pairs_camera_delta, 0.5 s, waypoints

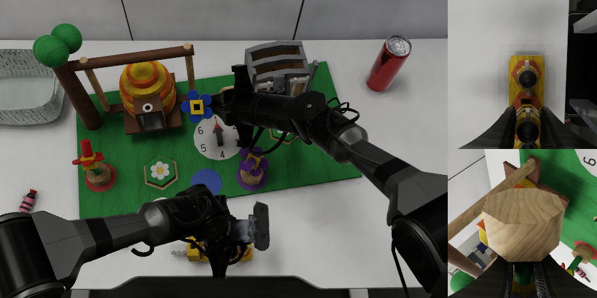R -15 -87 819, -68 -19 71, 8 94 32, 15. L 6 181 822, 16 42 90, -1 91 -42, 17. Camera 889, 0 -41 -91

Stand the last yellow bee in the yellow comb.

R: position x=+0 y=+0 z=+0 rotation rx=+0.1 ry=+0.0 rz=+0.0 grip=-15 | L: position x=+0 y=+3 z=+7 rotation rx=+0.0 ry=-0.1 rz=-0.1 grip=-17
